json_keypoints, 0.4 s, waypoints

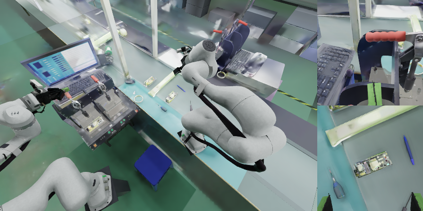R 346 -442 378, 48 1 -88, 0 -100 -2, 87. L 545 307 379, 45 -83 -32, -88 -48 3, 0. Camera -204 11 1035, 47 -24 -85, -45 -89 0
{"right": {"points": [287.7, -443.8, 483.3, 345.8, -388.7, 379.1, 345.4, -496.0, 377.4]}, "left": {"points": [491.1, 406.8, 417.0, 536.2, 301.9, 379.0, 554.0, 311.7, 378.4]}}

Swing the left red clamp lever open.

{"left": {"points": [510.4, 404.8, 403.1, 554.8, 305.1, 352.2, 572.4, 315.0, 352.2]}}
